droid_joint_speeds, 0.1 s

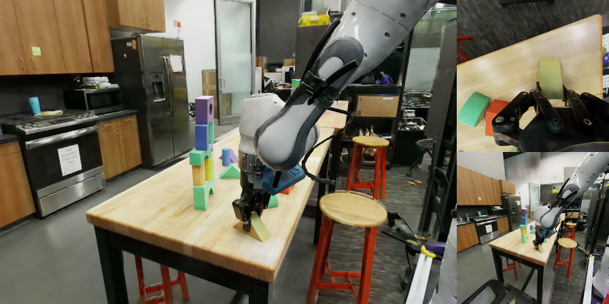R joints -3 -1 9 -149 -4 151 14, 446 51 23, 5 0 -100, 8 100 0, 37. Camera 88 580 424, 61 -74 -30, -77 -63 -1

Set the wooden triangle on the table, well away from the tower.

[0.00, 0.00, 0.00, 0.00, 0.00, 0.00, 0.00, 0.92]
